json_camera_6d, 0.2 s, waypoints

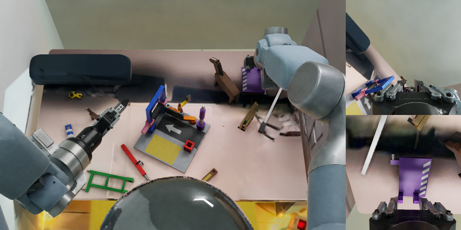R 261 -154 1397, 1 1 100, -100 -2 1, 42. L -118 -26 1052, 46 -57 68, 51 -46 -73, 23. Camera 1215, 0 -43 -90
{"right": {"position": [0.261, -0.154, 1.397], "rotation": [-0.019, 1.000, -0.010, -1.000, -0.019, 0.006], "gripper": 0.042}, "left": {"position": [-0.118, -0.026, 1.052], "rotation": [-0.727, -0.683, -0.076, 0.509, -0.462, -0.726], "gripper": 0.023}}

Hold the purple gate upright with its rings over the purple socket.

{"right": {"position": [0.260, -0.158, 1.386], "rotation": [-0.022, 1.000, -0.013, -1.000, -0.022, 0.005], "gripper": 0.000}, "left": {"position": [-0.118, -0.026, 1.052], "rotation": [-0.727, -0.682, -0.076, 0.509, -0.462, -0.726], "gripper": 0.022}}
